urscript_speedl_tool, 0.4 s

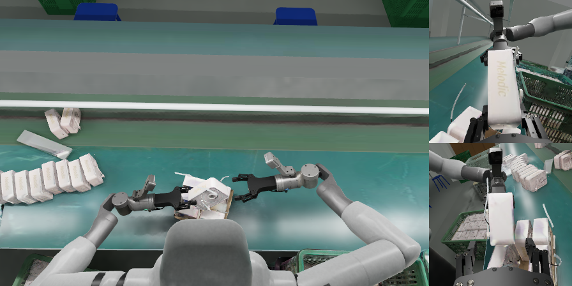R 95 984 298, -98 18 -11, -5 33 94, 72. L -58 1022 279, 99 -9 9, 5 -33 -94, 42. Camera 1258, 2 90 44, 100 -2 0

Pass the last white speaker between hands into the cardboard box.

speedl(in_tool([0.002, 0.001, 0.000, 0.00, 0.01, 0.00]), a=5) # right
rq_move(0) # right
speedl(in_tool([0.001, 0.000, 0.002, -0.02, 0.00, -0.01]), a=5) # left
rq_move(255) # left
